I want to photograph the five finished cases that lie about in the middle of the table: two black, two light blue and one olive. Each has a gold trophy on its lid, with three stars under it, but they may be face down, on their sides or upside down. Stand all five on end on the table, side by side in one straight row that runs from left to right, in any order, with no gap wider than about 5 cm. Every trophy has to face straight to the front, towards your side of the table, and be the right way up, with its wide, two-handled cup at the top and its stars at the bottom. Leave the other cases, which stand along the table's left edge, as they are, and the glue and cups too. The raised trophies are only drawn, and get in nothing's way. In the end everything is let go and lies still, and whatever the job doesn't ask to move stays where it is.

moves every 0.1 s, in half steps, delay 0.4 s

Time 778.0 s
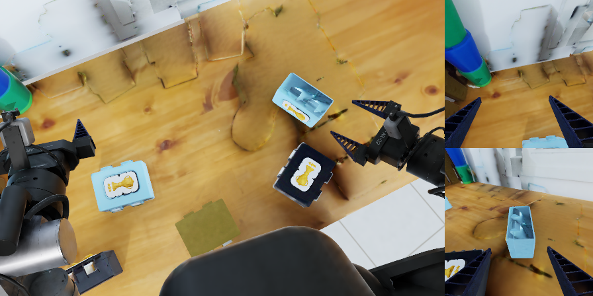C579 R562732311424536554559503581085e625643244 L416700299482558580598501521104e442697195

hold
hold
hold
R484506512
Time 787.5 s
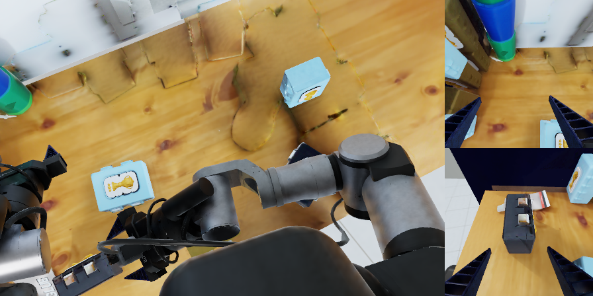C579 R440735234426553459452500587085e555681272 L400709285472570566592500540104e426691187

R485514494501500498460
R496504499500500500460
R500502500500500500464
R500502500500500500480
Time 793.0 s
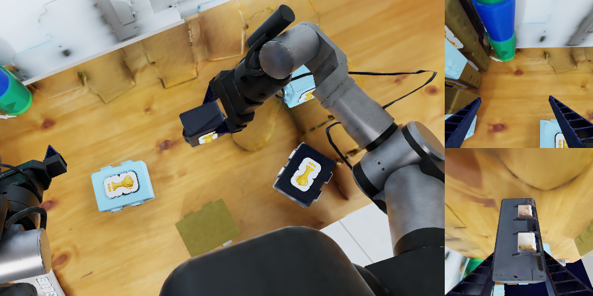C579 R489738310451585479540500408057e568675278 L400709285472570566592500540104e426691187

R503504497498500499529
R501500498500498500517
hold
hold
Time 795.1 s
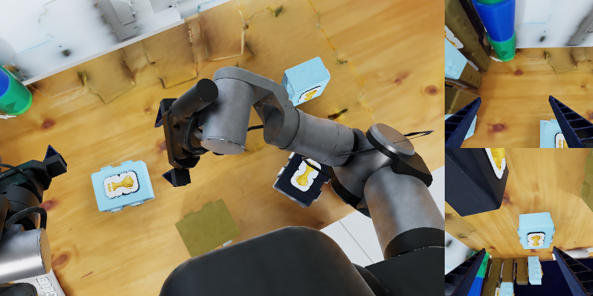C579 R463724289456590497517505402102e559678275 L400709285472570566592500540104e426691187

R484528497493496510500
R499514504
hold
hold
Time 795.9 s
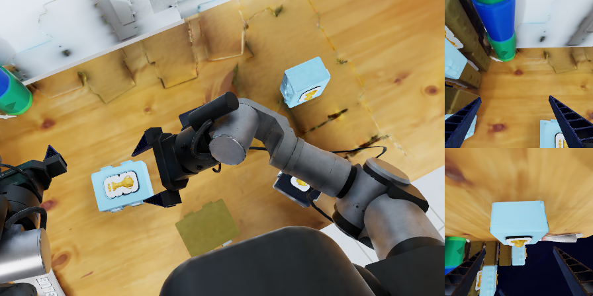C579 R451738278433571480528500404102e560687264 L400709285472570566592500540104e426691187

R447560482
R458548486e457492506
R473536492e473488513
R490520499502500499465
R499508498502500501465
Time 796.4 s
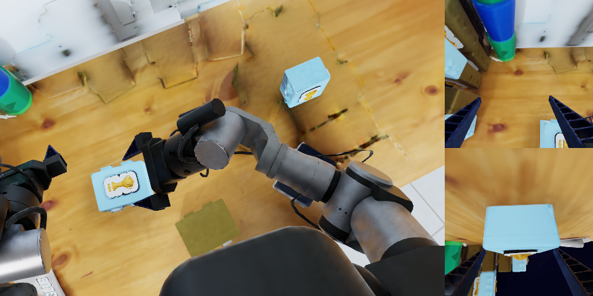C579 R443746276432571480528500404102e553687263 L400709285472570566592500540104e426691187

R500500500500500500478
R502500501500500500481
R502500501500500500481
R500500500500500500481
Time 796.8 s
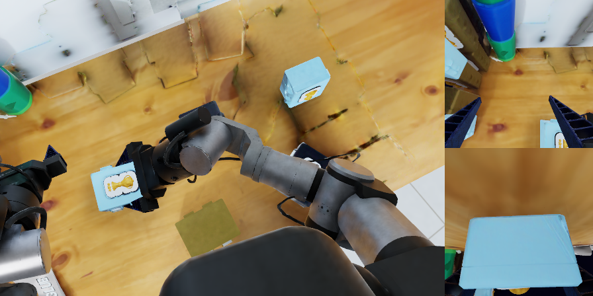C579 R438751274432571480528500404090e547686263 L400709285472570566592500540104e426691187

R500482500
R500464500
R498450499
R498446499e519484528
R498466501e512486524
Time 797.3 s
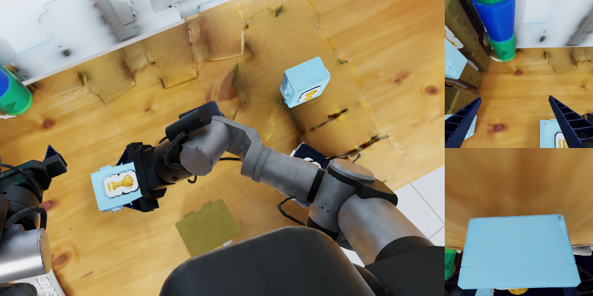C579 R438751274432571480528500404087e547686263 L400709285472570566592500540104e426691187

R498488499
hold
hold
hold
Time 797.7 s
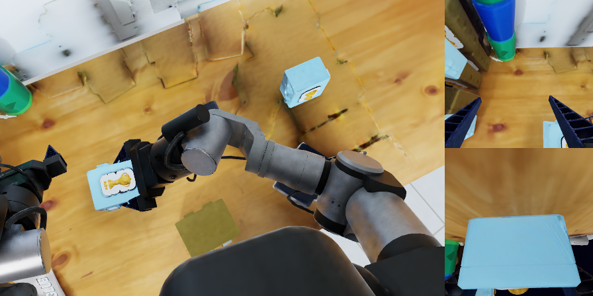C579 R439742274432571480527499404087e550685267 L400709285472570566592500540104e426691187

hold
R500470500
R500440500
R499404504514492502490
R502388507527486500490
R530402525540478499490
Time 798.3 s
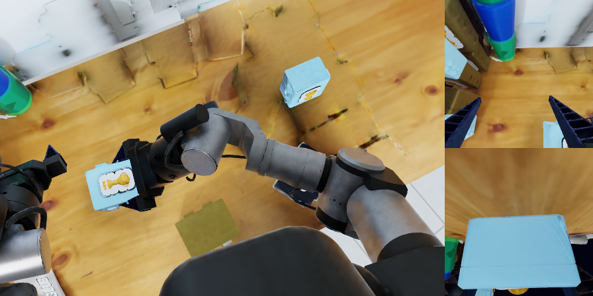C579 R439741274433571480528499404087e551684268 L400709285472570566592500540104e426691187

R562426543549470497490
R587454560548472493490
R592464562542472493490
R599474566538472490490
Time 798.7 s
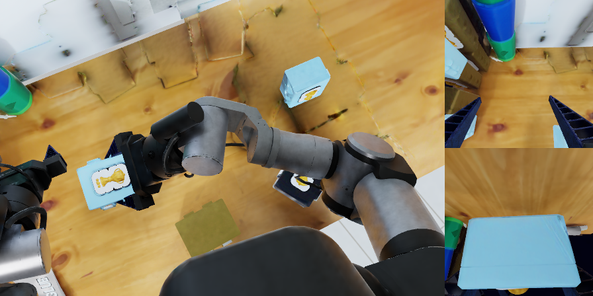C579 R440725275434574484532507406087e553680273 L400709285472570566592500540104e426691187

R599472568538474490490e567464513
R596470565540472491490e565466506
R596470563539472488490
R596472563540470484490
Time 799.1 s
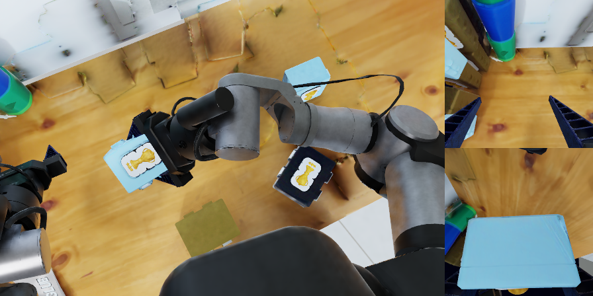C579 R459714288441581497554537425087e567669283 L400709285472570566592500540104e426691187

R594470565542470483490
R589474561547468482490
R586478556550466479490e552468486
R578490548551466475490e542478485
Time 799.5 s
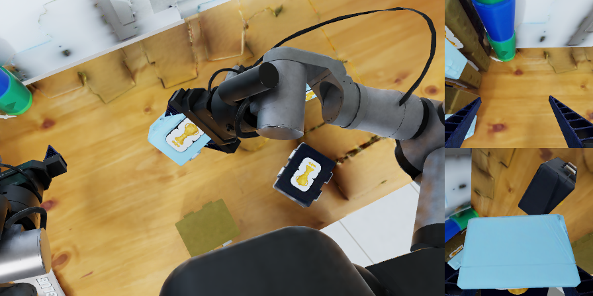C579 R480709301448585509572550452087e582660285 L400709285472570566592500540104e426691187

R571496543554466472490
R561518532556466466490
R551536525556466464490
R538572511547470466490
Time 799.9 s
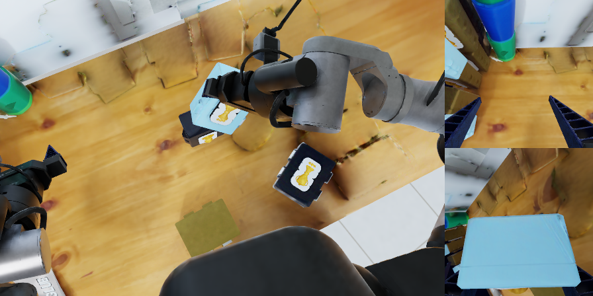C579 R499704314456585528587548490087e593651284 L400709285472570566592500540104e426691187

R531600507539476467490
R520622495523484478490
R514628496515492485490e489582453
R512612495507496492490e488570457
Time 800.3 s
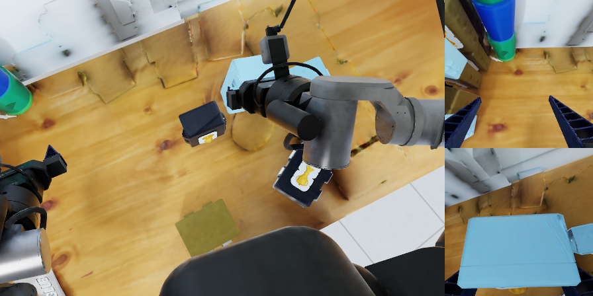C579 R511709323467577554594521528087e598651280 L400709285472570566592500540104e426691187

R508594494
R506558502
R504536499
R501518502
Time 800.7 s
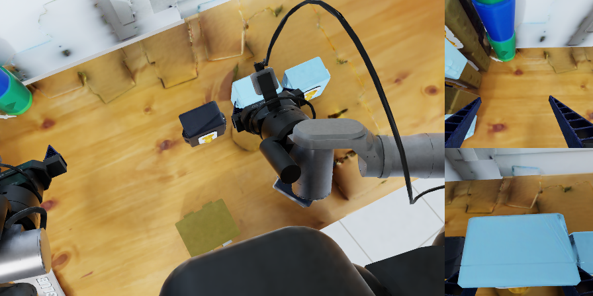C579 R515732324471570565592501540087e597664274 L400709285472570566592500540104e426691187

R500512500
R499506502
R500504500
R501504498501500498509
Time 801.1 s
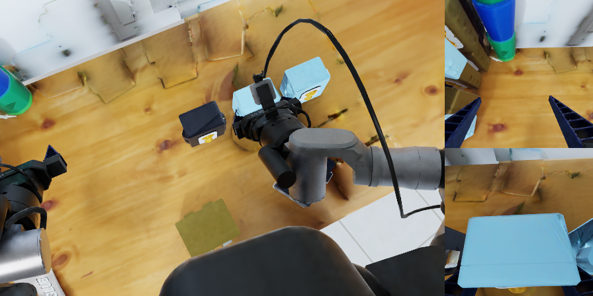C579 R515742324471571565591501540087e596669270 L400709285472570566592500540104e426691187

R502504499
R502504499498500499516
R502504499498500499516
R501498502501500498510
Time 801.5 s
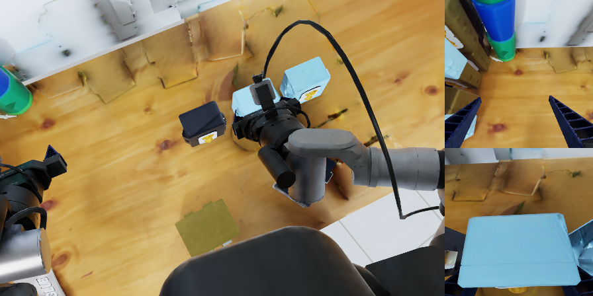C579 R515743324471570565591501540087e595670270 L400709285472570566592500540104e426691187

hold
hold
hold
hold
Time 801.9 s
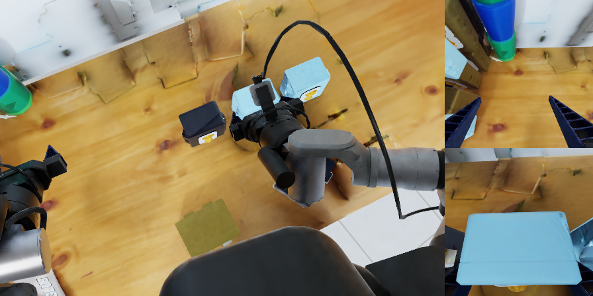C579 R516744323471571564592500540102e595670270 L400709285472570566592500540104e426691187

R504484485
R513468470
R519452457
R521442450
R522446446497488489500
R524452445493476475500
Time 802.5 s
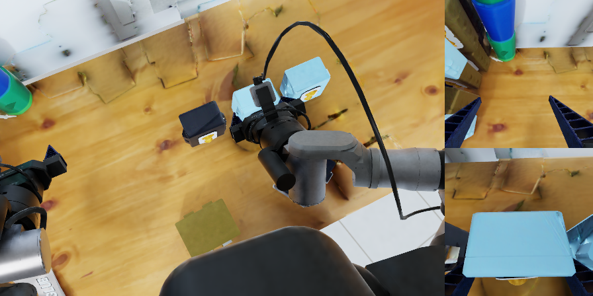C579 R516742321472571564591500540102e596669269 L400709285472570566592500540104e426691187

R520466454488460463500
R518478459484448454500e487456544
R519484470486444454500e484458541
R517488471483442460500
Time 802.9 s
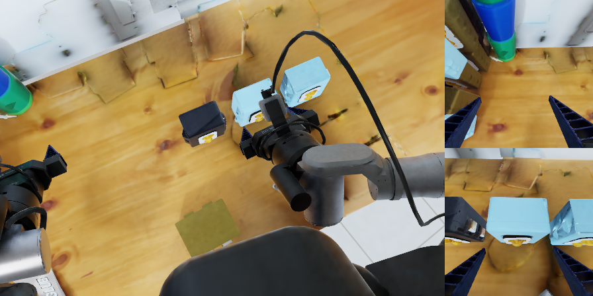C579 R522732311473574561589494546102e601663270 L400709285472570566592500540104e426691187

R522498473482438461500
R523502478483438464500
R526510476483436466500
R526514476484434470500
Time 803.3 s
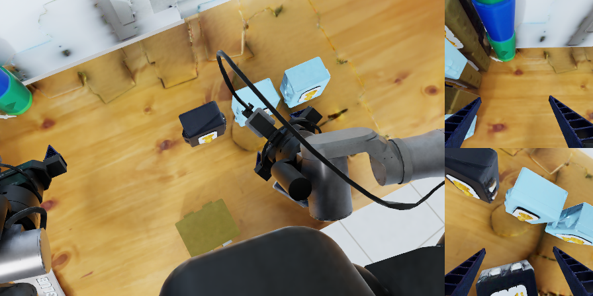C579 R526729301480589541559478578102e600654278 L400709285472570566592500540104e426691187

R529518473487434473500e494496507
R531518472490432476500e495502503
R531518463492430477500
R533514464496428478500
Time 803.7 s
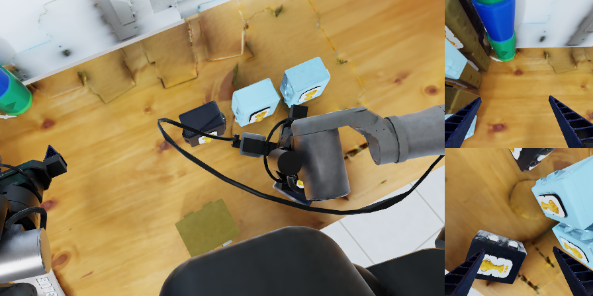C579 R531730294490598520507481598102e596647284 L400709285472570566592500540104e426691187

R532514461500430479500
R534514462502434478500
R526522468501448484500
R521528477501462488500
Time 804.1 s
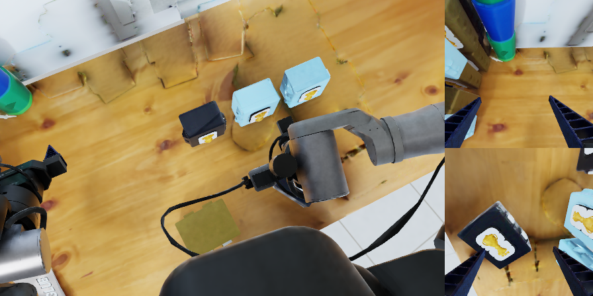C579 R536733288499599511460490591102e595646285 L400709285472570566592500540104e426691187

R512518487500482494500
R505504491
hold
hold
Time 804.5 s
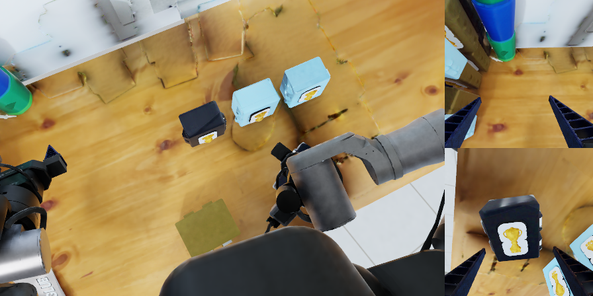C579 R542737282508599514421498562102e593647285 L400709285472570566592500540104e426691187

hold
R503516505
R504534509
R507552506
R508560507
R510548503
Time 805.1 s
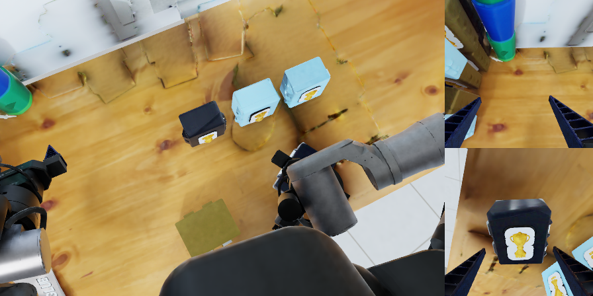C579 R544739280509599514417500555102e593649285 L400709285472570566592500540104e426691187

R508534502
R502516501501498498465
R502506499501500498465
R501502498500500500478
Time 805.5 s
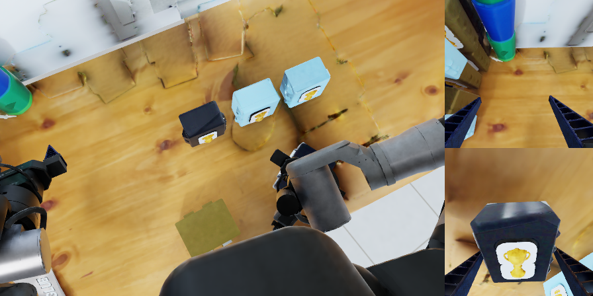C579 R544748282509599514416499555102e593652284 L400709285472570566592500540104e426691187

R501502498500500500480
R501502498500500500480
R501502498500500500480
R501484498
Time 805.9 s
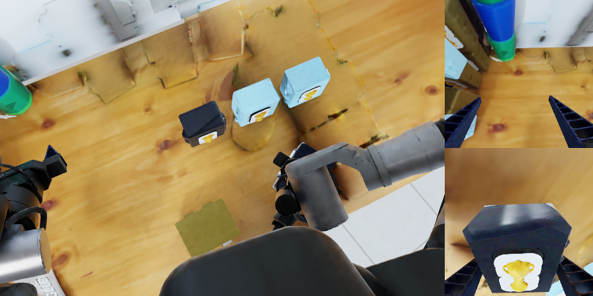C579 R545752282510598515416500555088e593654283 L400709285472570566592500540104e426691187

R501466498
R499452504
R497448503
R497468503
R497490503
hold
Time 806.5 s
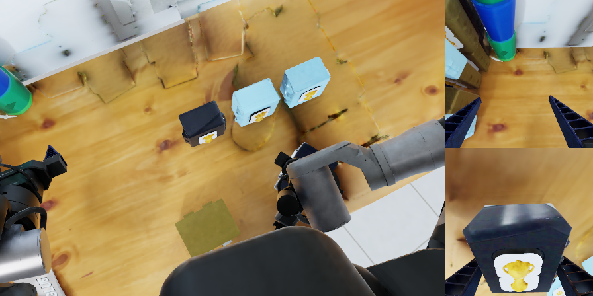C579 R545748282510598514416501555088e593652283 L400709285472570566592500540104e426691187

hold
R503498505508516507490
R504498507518530516490
R519500528522542523490
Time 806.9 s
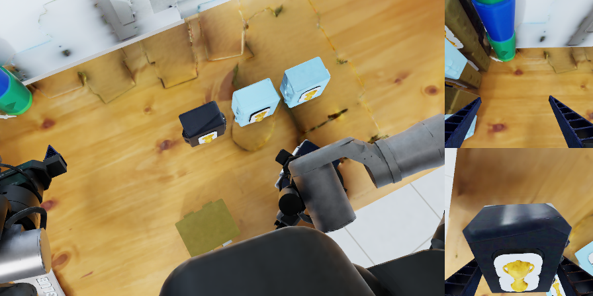C579 R545742282510598515416500555088e595649284 L400709285472570566592500540104e426691187

R534500549523550529490
R548494570524552532490
R555492576522552533490
R565488579523550536490
R568486576527548537490
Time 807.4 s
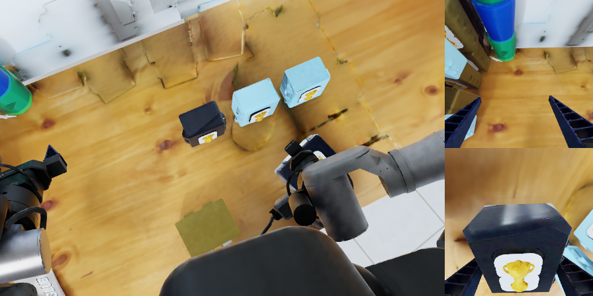C579 R547742288501596527434480573088e601648279 L400709285472570566592500540104e426691187

R573484565526546539490
R573480559528542541490
R571476556528540546490
R564476554527540550490
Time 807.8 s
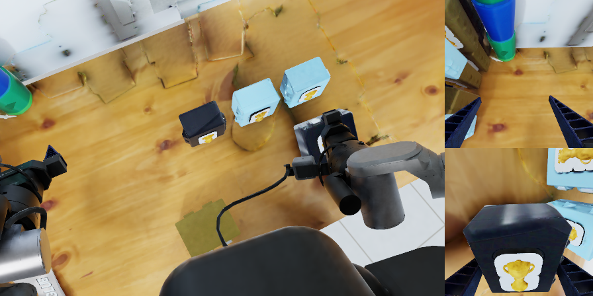C579 R558739305489588547475452584088e614639269 L400709285472570566592500540104e426691187

R554476557524536555490
R543476560522534561490e514516467
R530478563518528561490e511530470
R519492537508516536490
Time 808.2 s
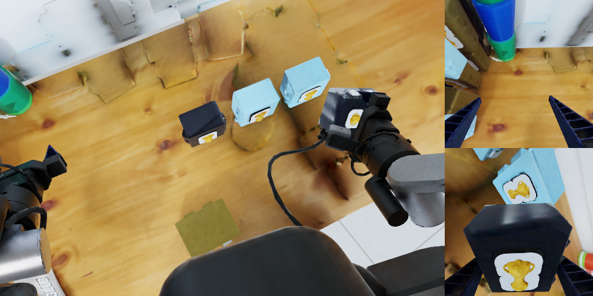C579 R570733318479569569523435572088e621632260 L400709285472570566592500540104e426691187

R515490542510516538490
R497488560510518565490
R500494573507516569490
R494522571504512566490
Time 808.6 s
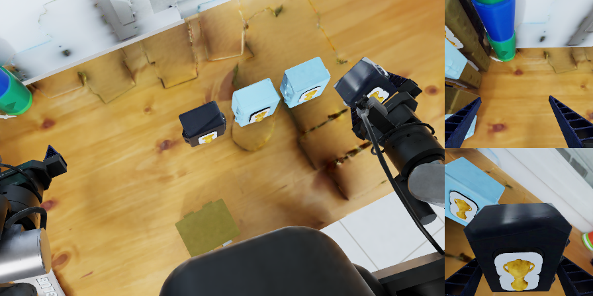C579 R577728330471548583563445554088e623636254 L400709285472570566592500540104e426691187

R491542566504510559490
R499538539503506534490
R505544520503502511490
R501562513502502509490
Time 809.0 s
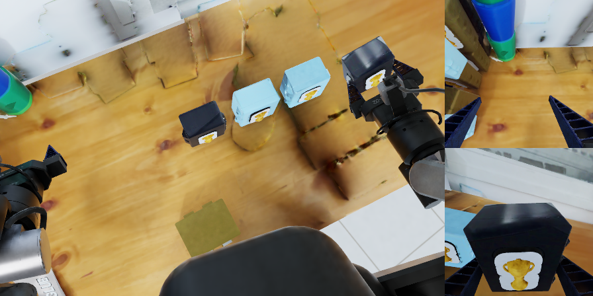C579 R575727342463528589587478543089e621646252 L400709285472570566592500540104e426691187

R501556504
R505532504
R503516503
R500512500
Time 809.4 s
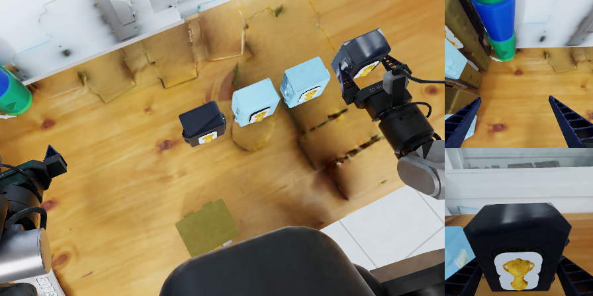C579 R574733349461518590591498540089e615660254 L400709285472570566592500540104e426691187

R501506498
hold
R499504498498498499509
R499504498
